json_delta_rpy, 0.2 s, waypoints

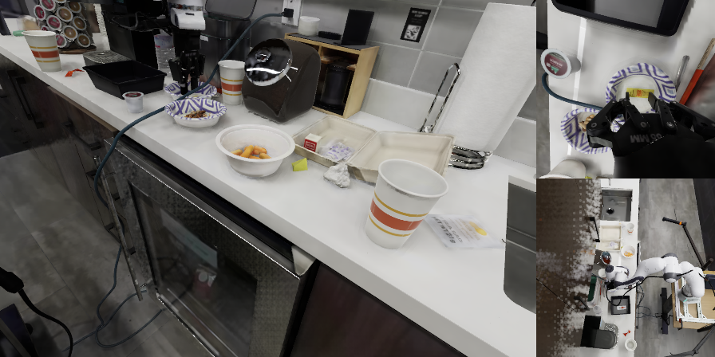R 694 -8 34, -2 1 -100, 95 31 -2, 47. Camera 207 -687 304, 66 48 -58, 64 -76 10

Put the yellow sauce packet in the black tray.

{"arm": {"position": {"x": -12.3, "y": -2.9, "z": 3.4}, "rotation": {"roll": 0.4, "pitch": -0.9, "yaw": 25.1}, "grip": 0.37}}
